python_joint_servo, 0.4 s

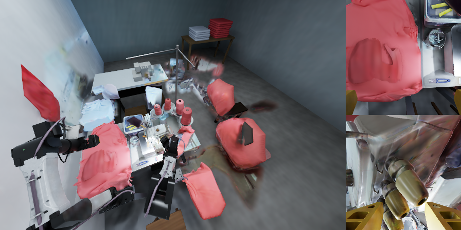R joints -30 58 9 8 -31 52, 261 -218 185, 82 14 -56, -50 -32 -81, 40. L joints 12 77 97 -84 7 11, 274 207 431, 45 -3 -89, -1 -100 3, 94. Camera -83 -173 976, 57 -20 -80, -32 -95 0
right.servo_j([-0.526, 1.021, 0.165, 0.133, -0.547, 0.901])
right.gripper.move(0.040)
left.servo_j([0.207, 1.350, 1.699, -1.472, 0.128, 0.185])
left.gripper.move(0.094)

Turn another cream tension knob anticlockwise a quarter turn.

right.servo_j([-0.472, 0.985, 0.141, 0.151, -0.506, 1.393])
right.gripper.move(0.047)
